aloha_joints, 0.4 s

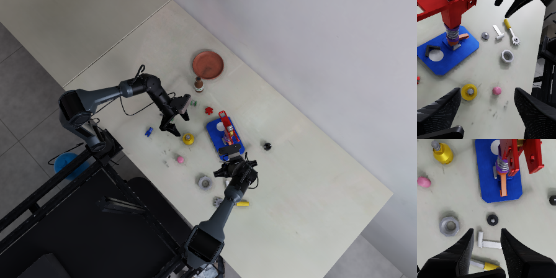R joints 16 97 -69 18 59 -55, 320 -154 149, 10 29 -95, 89 -45 -5, 39. L joints -13 94 -64 -45 64 67, 282 90 192, 1 -65 -76, -87 -38 31, 78. Camera 105 -255 1337, 18 20 -96, 73 -68 0
[-0.225, 1.636, -1.117, -0.786, 1.117, 1.162, 0.78, 0.276, 1.689, -1.209, 0.310, 1.036, -0.954, 0.39]

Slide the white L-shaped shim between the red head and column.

[-0.225, 1.636, -1.117, -0.786, 1.117, 1.162, 0.78, 0.319, 1.697, -1.047, 0.139, 0.951, -0.802, 0.37]
